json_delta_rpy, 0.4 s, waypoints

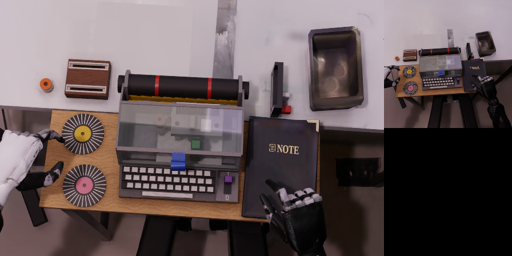R 368 -173 129, 63 75 -20, 45 -15 88, 36, tips -28 88 162, -33 144 176, -34 100 113, -51 109 108, -69 116 101. L 438 218 169, 16 -64 -75, 93 -16 34, 35, tips -11 105 153, -10 168 148, 8 124 97, 22 122 94, 44 125 93. Camera 157 -28 1267, 28 -1 -96, -2 -100 0

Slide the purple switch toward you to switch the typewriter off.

{"right": {"position": {"x": 10.3, "y": 25.3, "z": -13.7}, "rotation": {"roll": -24.9, "pitch": -8.3, "yaw": 1.6}, "grip": 0.55}, "left": {"position": {"x": 28.2, "y": -19.9, "z": 18.5}, "rotation": {"roll": 21.2, "pitch": -0.1, "yaw": -5.1}, "grip": 0.56}}
